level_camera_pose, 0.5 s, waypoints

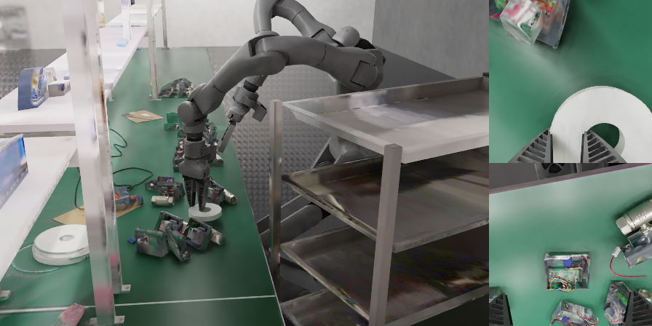R -83 634 1944, -43 90 2, -5 0 -100, 119. L -162 761 1659, 0 100 0, 83 0 -56, 29. Camera 815, 0 34 94, 100 0 0
R479659736457590502495500400119 L459690665500600500583500444029

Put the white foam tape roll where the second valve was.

R479659736457590502495500400120 L454693668500600500583500444025
